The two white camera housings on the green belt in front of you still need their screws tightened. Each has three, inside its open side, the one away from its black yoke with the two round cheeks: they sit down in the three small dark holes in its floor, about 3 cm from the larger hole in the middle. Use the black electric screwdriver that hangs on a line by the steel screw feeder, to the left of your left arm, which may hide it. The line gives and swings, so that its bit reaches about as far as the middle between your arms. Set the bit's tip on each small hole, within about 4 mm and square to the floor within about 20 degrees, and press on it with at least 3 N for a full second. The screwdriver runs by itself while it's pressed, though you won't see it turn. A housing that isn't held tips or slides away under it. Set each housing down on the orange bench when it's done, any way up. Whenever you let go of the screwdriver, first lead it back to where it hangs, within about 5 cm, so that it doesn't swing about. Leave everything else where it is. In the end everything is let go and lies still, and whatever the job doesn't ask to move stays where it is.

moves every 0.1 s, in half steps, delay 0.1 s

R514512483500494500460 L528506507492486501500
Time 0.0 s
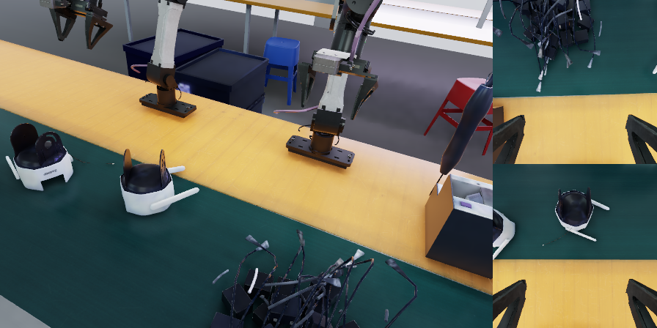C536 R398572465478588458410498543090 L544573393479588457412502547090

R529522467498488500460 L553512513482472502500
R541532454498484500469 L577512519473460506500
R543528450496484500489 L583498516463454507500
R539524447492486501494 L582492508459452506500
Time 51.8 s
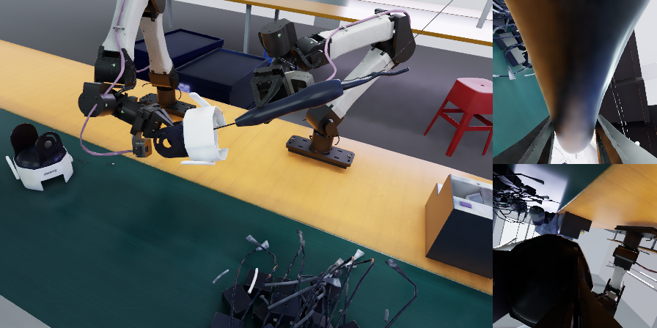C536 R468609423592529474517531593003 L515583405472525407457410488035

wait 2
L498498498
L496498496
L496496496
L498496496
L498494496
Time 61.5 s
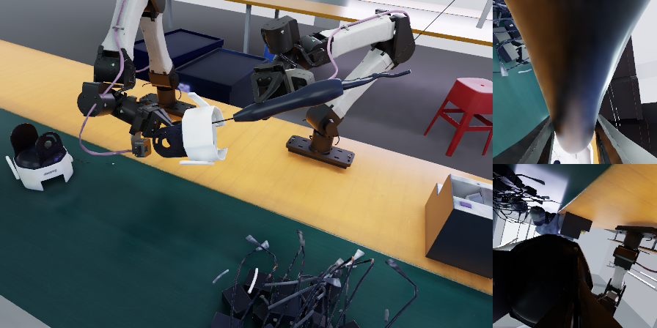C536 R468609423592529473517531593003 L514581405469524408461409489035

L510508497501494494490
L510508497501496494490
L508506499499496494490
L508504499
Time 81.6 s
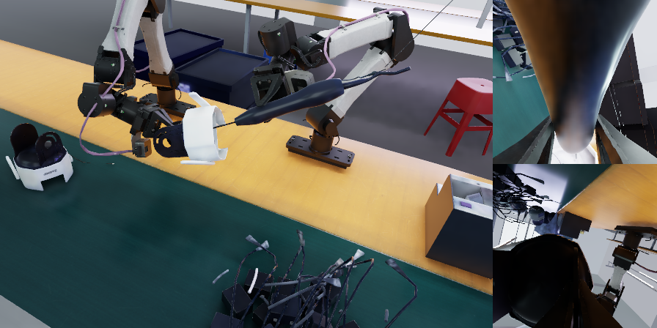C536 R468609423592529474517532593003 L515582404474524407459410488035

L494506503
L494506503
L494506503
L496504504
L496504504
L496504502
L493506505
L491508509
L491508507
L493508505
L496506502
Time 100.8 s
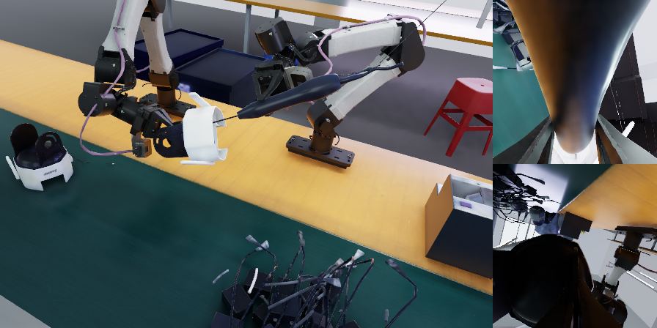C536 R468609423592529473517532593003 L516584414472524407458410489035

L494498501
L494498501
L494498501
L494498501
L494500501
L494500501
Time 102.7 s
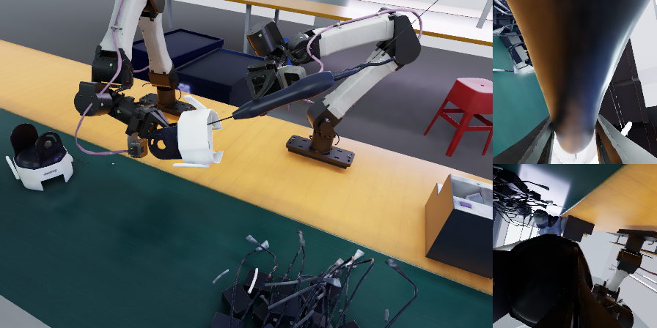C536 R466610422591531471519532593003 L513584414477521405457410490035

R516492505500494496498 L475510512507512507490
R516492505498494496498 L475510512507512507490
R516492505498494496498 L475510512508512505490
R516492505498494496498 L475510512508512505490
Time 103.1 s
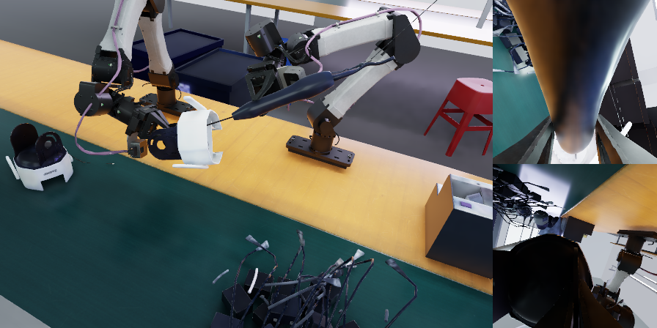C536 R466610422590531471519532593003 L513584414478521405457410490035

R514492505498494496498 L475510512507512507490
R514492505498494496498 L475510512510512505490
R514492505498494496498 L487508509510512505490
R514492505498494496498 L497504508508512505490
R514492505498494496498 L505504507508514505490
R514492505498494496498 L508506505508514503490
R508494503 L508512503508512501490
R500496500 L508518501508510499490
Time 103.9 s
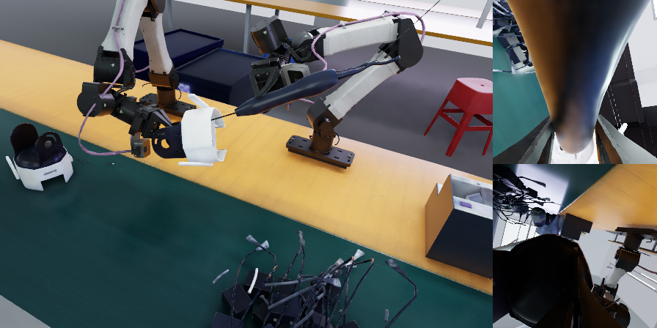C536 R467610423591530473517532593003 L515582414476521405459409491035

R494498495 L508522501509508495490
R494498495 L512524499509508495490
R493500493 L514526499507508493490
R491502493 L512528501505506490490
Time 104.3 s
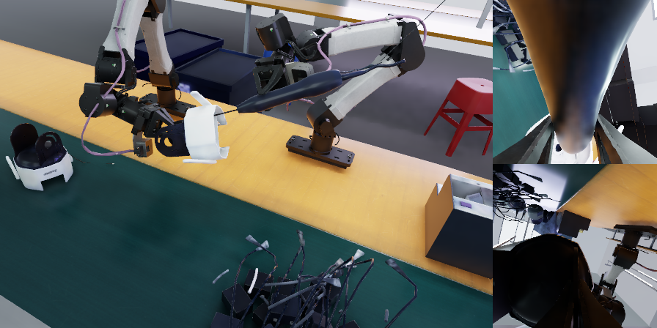C536 R469609423592528475516532593003 L516580414473521406463408490035

R491502493 L508530501505504486490
R491502493 L506530501503502486490
R490504495 L506530501503502486490
R492504495 L508528501503502486490
R494504495 L508528501503502486490
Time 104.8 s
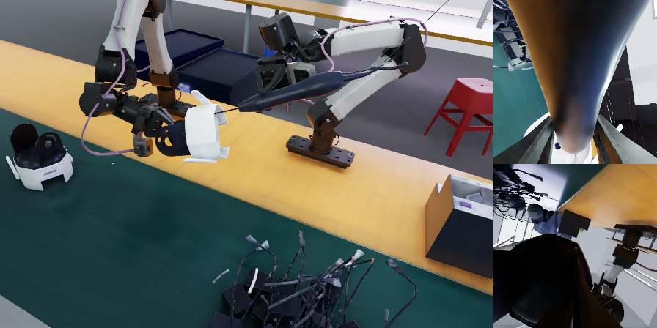C536 R469609423593528475516532593003 L516580414472521406464407490035

R494504497 L506526501503502488490
R494504497 L502518500503504492490
R496504498 L500510502503504494490
R496504498
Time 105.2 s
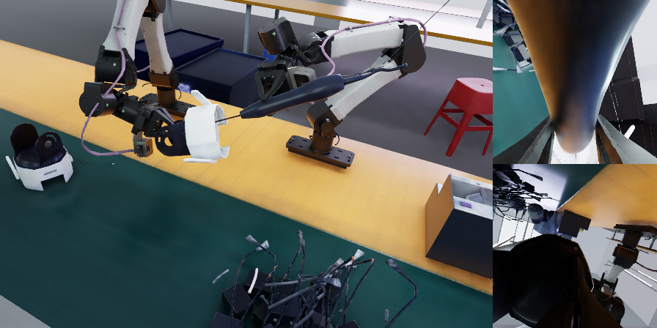C536 R469609423593528475516532593003 L517584414473524407459409489035

R496504498
R496504498
R498504498 L498496500
R498504498 L498496500
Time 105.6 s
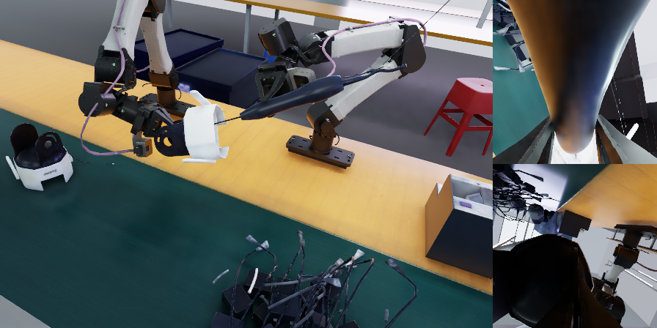C536 R468609423592528474516532593003 L517584414472525407458410488035

L498496500
L498494500
L500494500
L500494500
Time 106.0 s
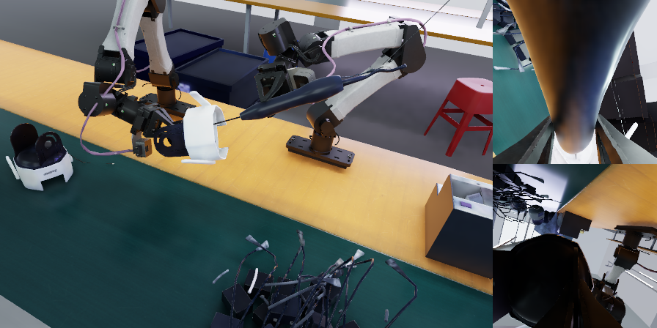C536 R468609423592529474516532593003 L517584414472525407458410489035

L500494500
L500496500
L500496500
L500496500
L500496500
L500496500
L500496500
L494494499
L490494501
L492492501
L496494502
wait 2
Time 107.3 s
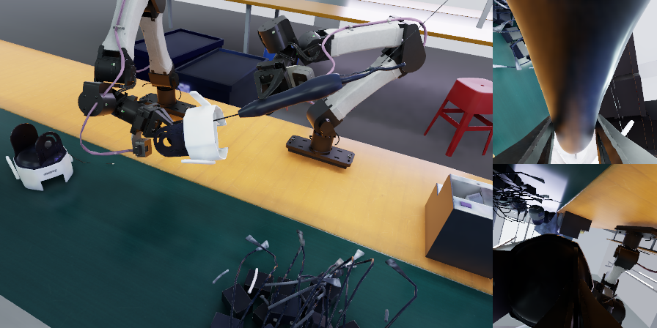C536 R468609423592529474516532593003 L516583414471525408459410489035

hold
L496500500
L490502499
L492502499
L494502499
L496500500
R504498502 L496498500
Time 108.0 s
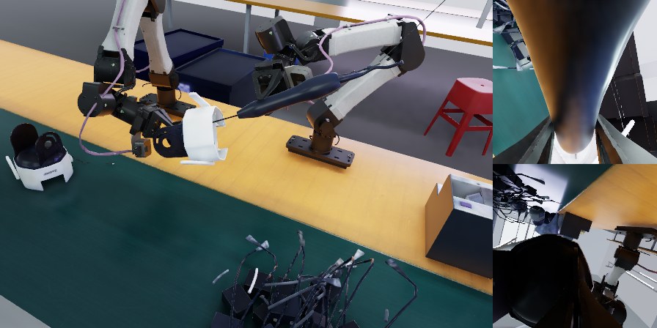C536 R468609423592529474517532593003 L516584414472525407457410489035

L496498500
L496498500
L496500502
L496498502
L488500503
L480502504
L476504504
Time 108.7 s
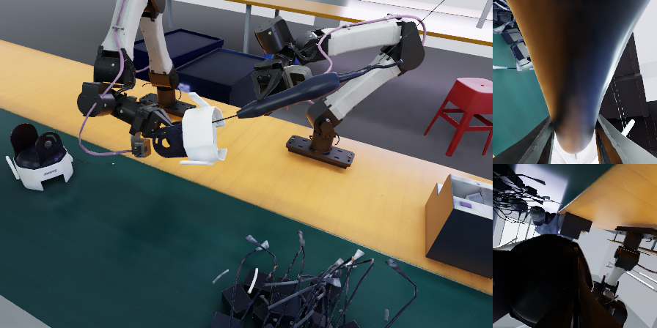C536 R468609423592529473517532593003 L515584414472525407457410489035

R502498502 L480504504501500506490
R508496503 L477504506501502508490
R510494505 L475504508503504508490
R510494505 L469504507503504510490
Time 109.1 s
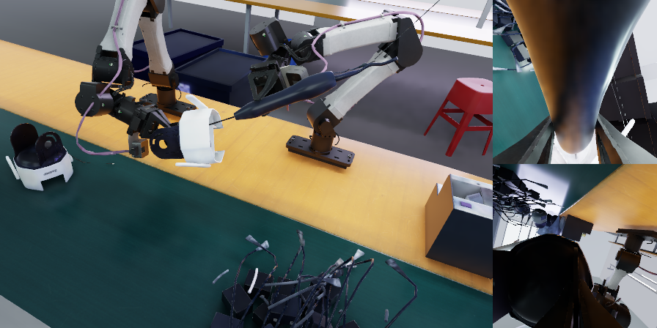C536 R466610422591531472518532593003 L514584414474524406456411489035

R510494505 L465506509503506510490
R512492505498496496498 L467504509505506511490
R513492507498494496498 L471502509505508513490
R513490507499494494498 L473502510507510513490
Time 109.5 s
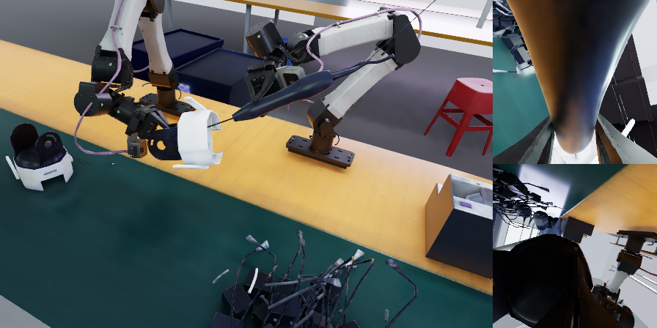C536 R465610422590532471519531593003 L513585414477523405454412490035

R515490507499494494498 L473502510507510513490
R515490507499494494498 L473502510507510513490
R515492507499494494498 L473502510507510513490
R513492507498494496498 L473502510507510513490
R513492507498494496498 L473502510507510513490
R513492507498494496498 L473502510507510513490
R513492507498494496498 L473502510507510513490
R513490507499494494498 L473502510507510513490
R513492507498494496498 L473502510507510513490
R513492507498494496498 L473502512507510513490
R513490507498494496498 L473502512507510513490
R513490507498494496498 L473502510507510513490
R513492507499494494498 L473502510507510513490
R513490507498494496498 L473502510507510513490
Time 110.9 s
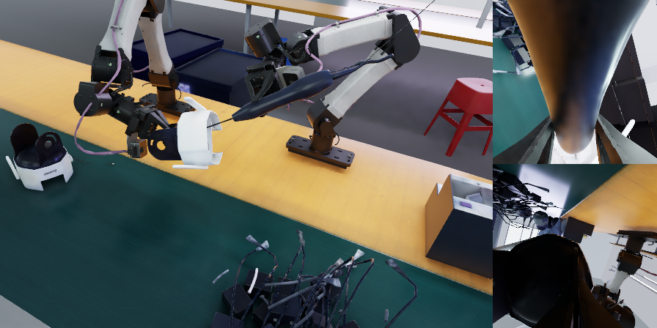C536 R465610422590532471519531593003 L513585414478522405454412490035

R513490507498494496498 L473502510507510513490
R513490507498494496498 L473502510507510513490
R513492507498494496498 L473502510507510513490
R513490507498494496498 L473502510507510513490
R513490507498494496498 L501494506507510513490
R513490507498494496498 L528488503507510513490
R514490505498494496498 L550486499507512511490
R506494503 L569488494507510509490
R490500495 L554516485504504500490
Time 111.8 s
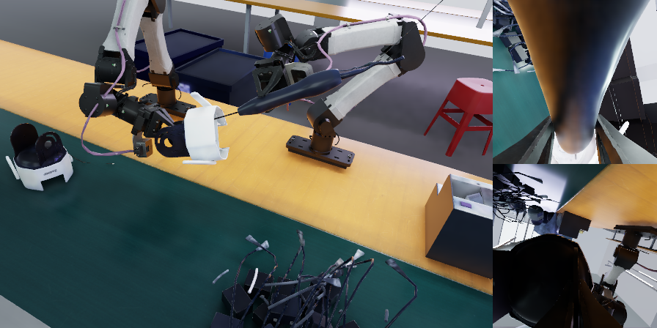C536 R470609423593528476515531594003 L517581415472523407460409490035

R477504490500508504498 L537542473503500492490
R479506490500508504498 L519560468503498490490
R481506492500508504498 L507562467503502494490
R487506493500506504498 L501552470502508500490
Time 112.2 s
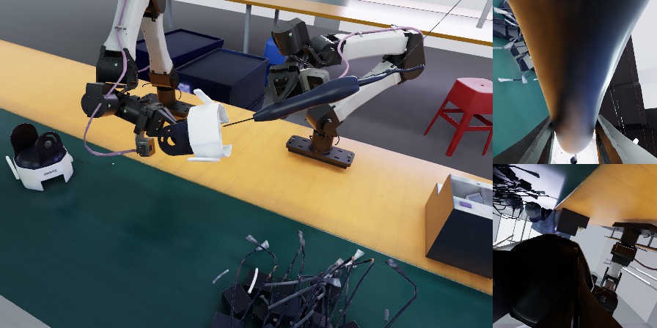C536 R470608424593528476515532594003 L525584410475524406459410488035

R492506495 L496542474502510504490
R496508498 L490530483501512506490
R498508498 L476518496501514508490
R498506500 L472514503501514508490
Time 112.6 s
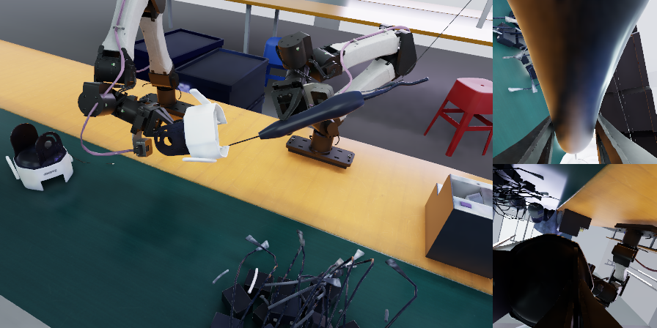C536 R469608423593528474516532593003 L528590405478525406457411487035

R498506500 L471514505501512508490
R500506502 L473520506503510506490
R500504502 L473522508504508504490
R500502504 L475524506506508505490
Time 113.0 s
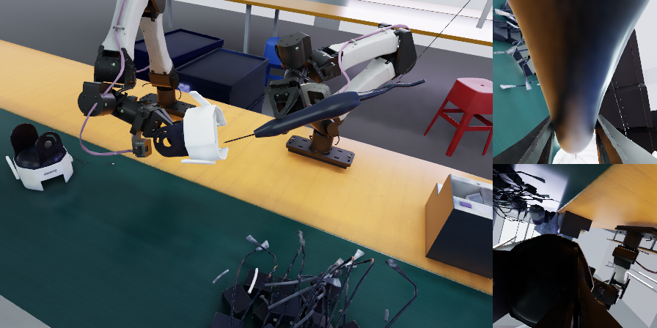C536 R468609422592529474516533593003 L525589405475523406458410489035

R502502504 L479524506506506505490
R502502504 L486520503504502504490
L487518505
L487518505
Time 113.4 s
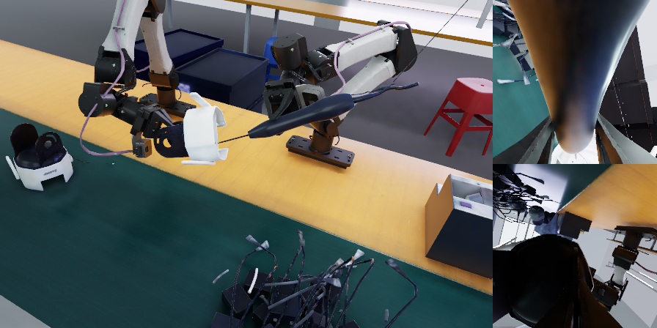C536 R468609423592529474516532593003 L522590406473524407458410489035

L492518503
L492518501
L492518501
L492518501
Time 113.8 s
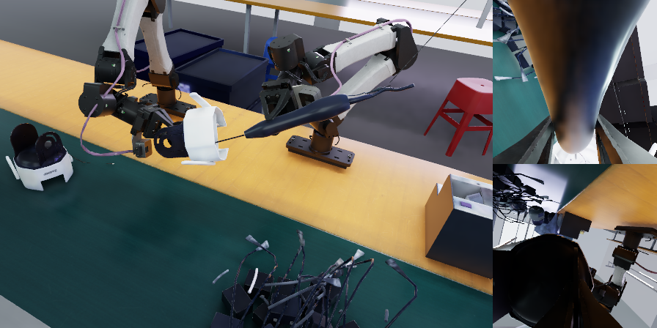C536 R468609423592529474516532593003 L520591406472524407458410490035

L496516502
L500514502
L502514502
L502512502
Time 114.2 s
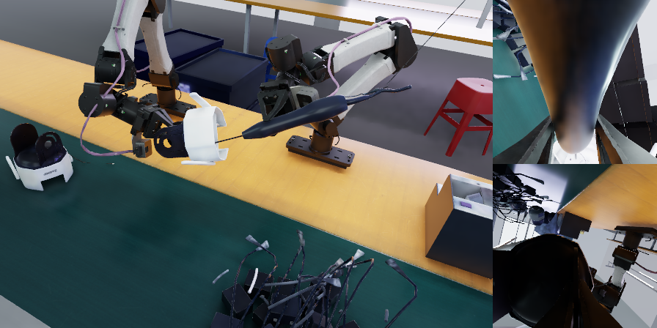C536 R468609423592529474517532593003 L519591406472524407459410489035

L502514502
L502512502
L502510502
L500504502
hold
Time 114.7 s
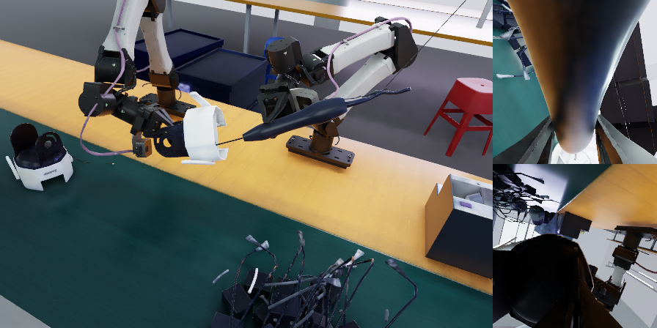C536 R468609423592529474517532593003 L519593406473524407458410489035

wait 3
L494502499
L488504501
L486504503
L490502501
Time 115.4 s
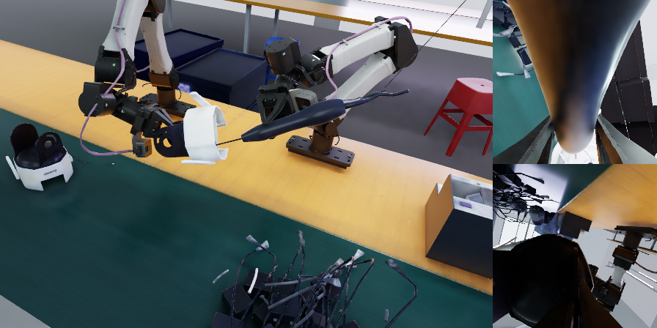C536 R468609423592529474517532593003 L519594406472525407458410488035

L494496499
L496496500
L498496500
L498494500
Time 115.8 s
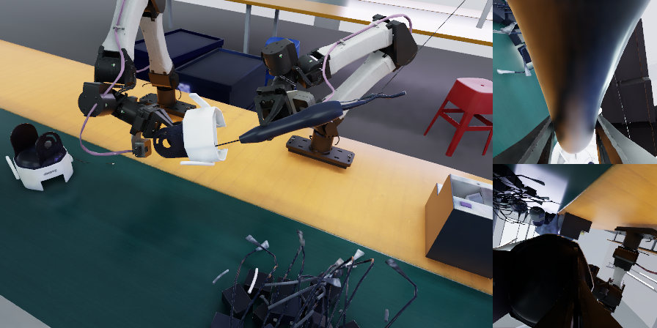C536 R468609423592530473517532593003 L518595407473525407459410488035

L498494500
L498496500
L498496500
L488498501
L482500500
L478498502
L480498502
R506496501 L480496502
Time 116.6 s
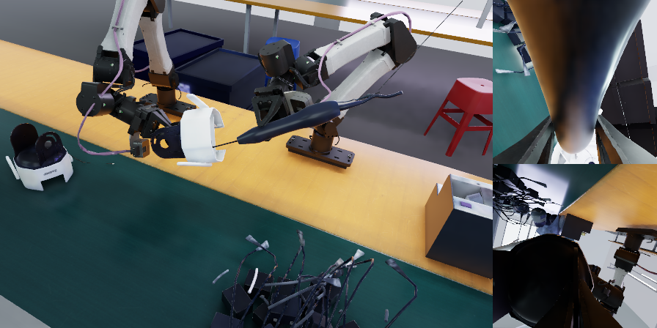C536 R467610422591530472518532593003 L516595406474524407459410488035

R508496503 L476494504
R508494503 L472494503502506502490
R508494503 L467494505502508504490
R508492503 L469490505502510504490
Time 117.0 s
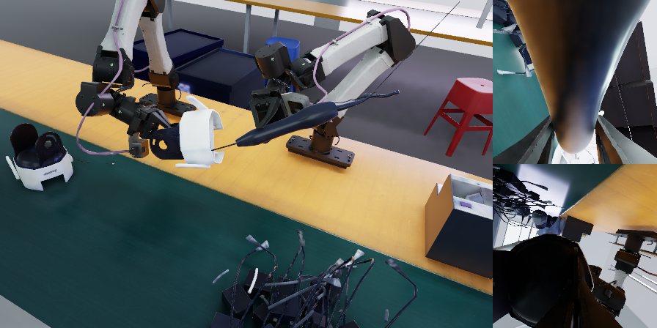C536 R466610422591531472518532593003 L516597406477524406458410487035

R510492503498496496498 L469486507501510506490
R510490505499496494498 L471484507501512506490
R510490505499496494498 L471486507502512504490
R510492503499496494498 L469486507501512506490
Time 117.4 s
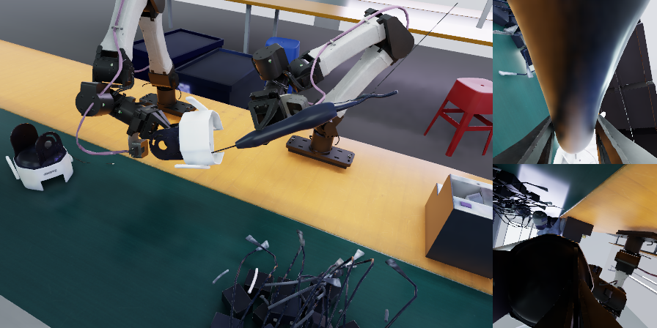C536 R466610422590532471518531593003 L516597406478524406457411487035

R510492503498496496498 L469486507502512504490
R508492503498496496498 L471484507501514506490
R508492505498496496498 L471484507501514506490
R508492505498496496498 L471486507502514504490
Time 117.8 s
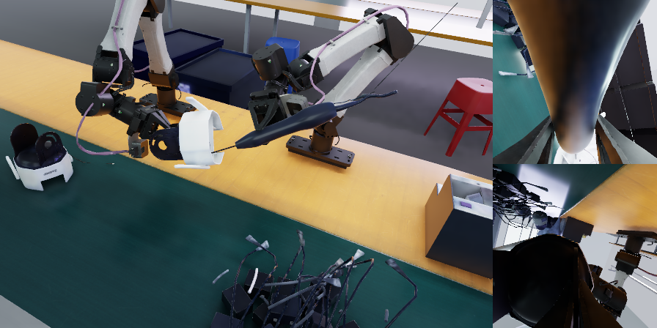C536 R466610422590532471519531593003 L516597406478524405457411487035

R508492503498496496498 L469488507504514504490
R508492503498496496498 L481484506504514504490
R508492503498496496498 L491480505502514504490
R508492503498496496498 L500478504504514504490
R506494503 L502480502504514504490
L500486502504512502490
R494504497 L500492502504512500490
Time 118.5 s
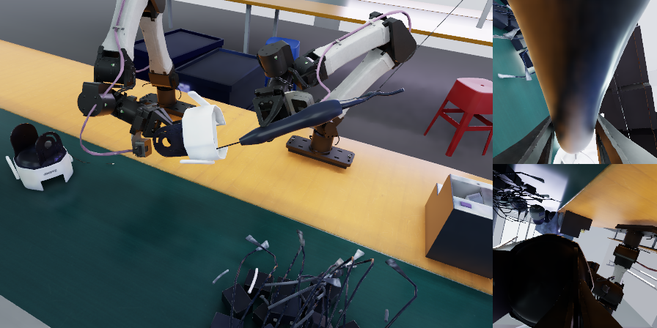C536 R468609423592528474517531593003 L518595406477524405459410487035

R490506495499504506498 L500494502504512500490
R491508493501504506498 L504494502502512498490
R489510493501504506498 L502496502502510498490
R487510493501506508498 L500498502502510496490
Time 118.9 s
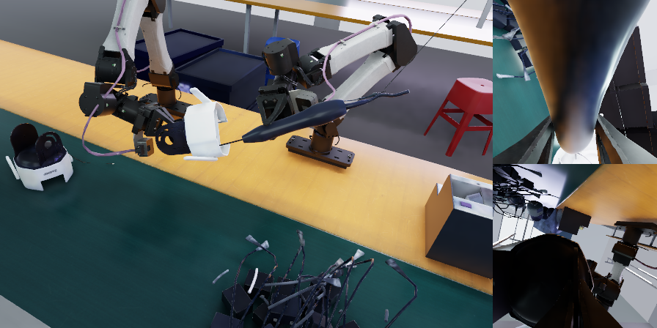C536 R469608423593526475516532593003 L519593406475523406461409488035

R487512493503506506498 L498502502503508494490
R487512493503506506498 L498502502503508494490
R487512493503506506498 L498504502503506492490
R487512493503506506498 L498504502503506492490
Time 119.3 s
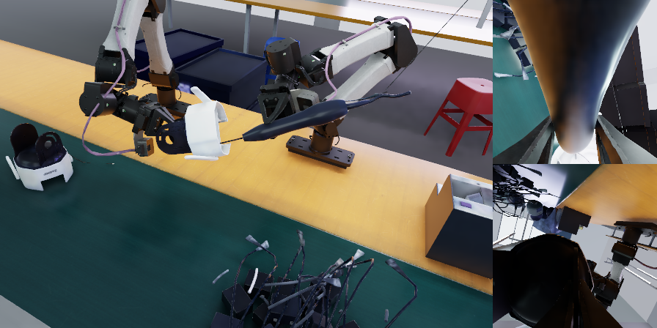C536 R469607423593526475516532593003 L520593406474523406461409488035

R491512493503506506498 L498504502501506494490
R492512495504504504498 L498502502501504494490
R494508497
R496506498
